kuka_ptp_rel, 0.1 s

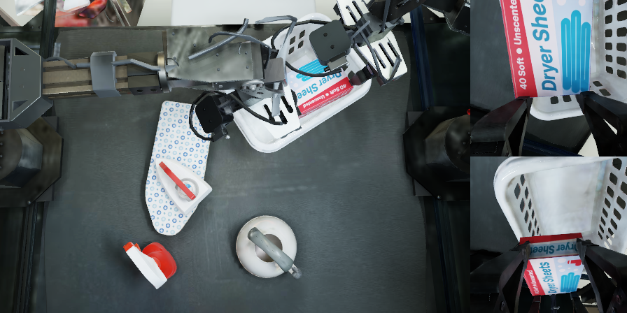R joints 3 28 -28 7 74 159, -68 81 169, -13 24 -96, -91 -41 2, 50. L joints -31 -14 26 10 71 -60, -127 199 170, 9 -19 -98, -90 -43 0, 49. Camera 146 5 773, -19 0 -98, 1 100 -1

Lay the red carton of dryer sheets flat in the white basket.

R: PTP_REL {A1 0.80, A2 0.14, A3 1.31, A4 -0.31, A5 -0.96, A6 -0.07}
R: GRIP(49.7)
L: PTP_REL {A1 -0.77, A2 2.02, A3 -0.40, A4 0.21, A5 -1.13, A6 -1.74}
L: GRIP(49.8)
